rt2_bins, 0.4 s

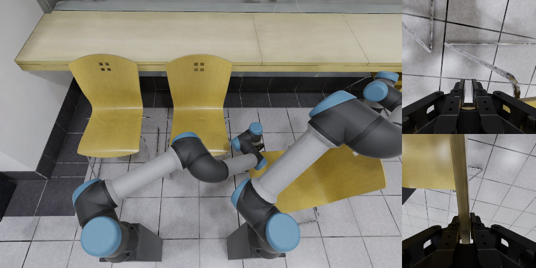R 438 -814 101, -48 3 -88, 19 -97 -13, 10. L 540 -397 -292, -4 -17 -99, 15 -98 16, 11. Camera -81 -11 988, 51 -3 -86, -2 -100 2

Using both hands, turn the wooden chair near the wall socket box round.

0 161 132 128 127 127 158 255 112 137 127 138 145 156 223
